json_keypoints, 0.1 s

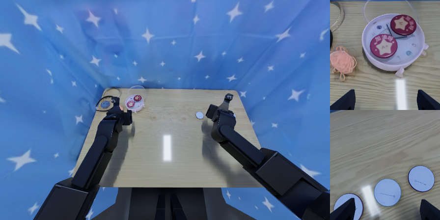R 501 -266 107, 64 -30 -71, -42 -91 0, 62. L 494 237 113, 76 0 -64, -1 -100 -1, 60. Base. Camera 218 27 613, 50 -1 -87, -1 -100 1
{"right": {"points": [423.5, -230.4, 191.4, 517.7, -228.8, 106.6, 483.5, -303.1, 106.6]}, "left": {"points": [402.5, 237.8, 190.5, 493.7, 197.4, 112.8, 494.8, 277.2, 113.6]}, "base": [0.0, 0.0, 0.000]}

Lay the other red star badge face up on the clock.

{"right": {"points": [423.5, -230.4, 191.3, 517.8, -228.2, 106.4, 483.2, -303.4, 106.4]}, "left": {"points": [395.8, 238.0, 190.5, 488.3, 197.0, 114.3, 489.2, 277.8, 114.8]}, "base": [-0.3, 0.0, 0.000]}
